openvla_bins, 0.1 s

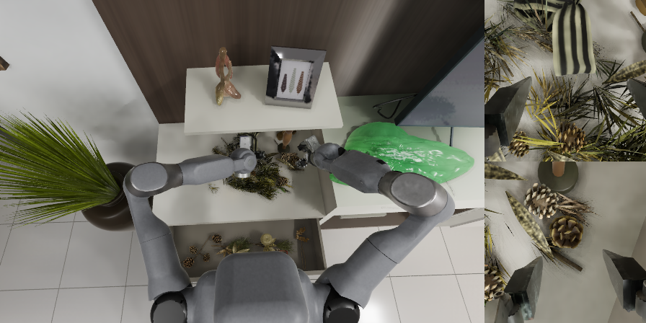R 279 -7 1253, -10 4 99, 85 -51 11, 56. L 42 -40 1254, 13 -14 98, 99 2 -13, 81. Camera 1258, -1 -40 -91

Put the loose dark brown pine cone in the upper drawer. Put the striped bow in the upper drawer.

128 128 128 128 128 128 165 130 128 129 127 129 126 234
